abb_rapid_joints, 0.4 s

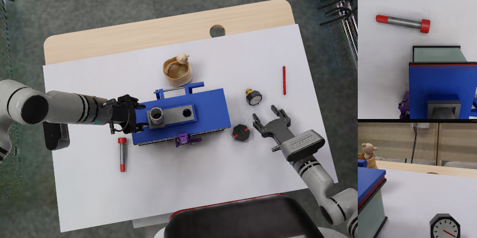R joints -15 111 -129 -51 18 -30 3, 294 -244 32, 82 21 -53, 25 -97 1, 55. L joints -38 -84 125 82 -88 -63 -123, 321 99 185, 2 -50 -87, 100 2 1, 40. Camera 155 35 984, 18 -3 -98, -17 -98 0
T_ROB_R: MoveAbsJ [-15.4,110.7,-129.3,-50.6,18.0,-29.9,2.8], vmax, fine, tool0;
T_ROB_R: g_MoveTo 55.2;
T_ROB_L: MoveAbsJ [-38.0,-83.8,125.2,81.8,-87.6,-62.6,-123.4], vmax, fine, tool0;
T_ROB_L: g_MoveTo 39.6;

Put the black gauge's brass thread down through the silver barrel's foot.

T_ROB_R: MoveAbsJ [-12.4,112.4,-127.6,-51.0,18.6,-27.5,2.5], vmax, fine, tool0;
T_ROB_R: g_MoveTo 55.3;
T_ROB_L: g_MoveTo 38.8;
